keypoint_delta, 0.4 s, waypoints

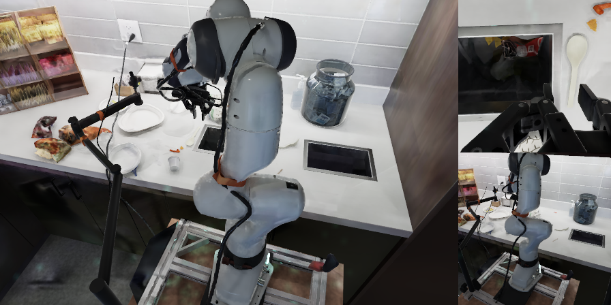R -125 736 950, -1 100 0, -96 -1 28, 34. Camera 877, 0 71 71, 100 0 0

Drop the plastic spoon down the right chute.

R460577537498500503506500501
